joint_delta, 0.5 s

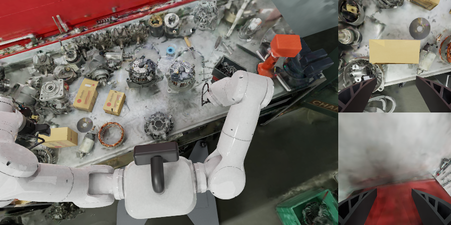R joints 36 -71 -93 -106 36 21 4, 473 -361 39, 47 -29 -84, 79 55 26, 53. L joints 92 68 -46 -107 -112 42 -41, 236 495 233, 0 0 -100, 3 -100 0, 70. Camera -48 -31 1150, 35 -2 -94, -9 -100 -1

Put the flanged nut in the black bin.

R586471493414526506507499 L500500500500500500500501
